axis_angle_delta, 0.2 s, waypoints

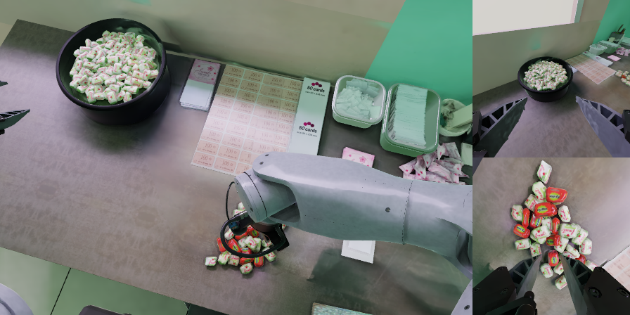R 288 -38 36, 0 -1 -100, 74 67 -1, 30. L 363 487 198, 70 -43 -57, -52 -85 0, 83. Camera 102 -29 846, 37 10 -92, 26 -97 0

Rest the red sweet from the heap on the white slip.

right position: 0.4 -0.3 -0.1; rotation: 0.83 0.02 -0.55 0.5; gripper: 2.9
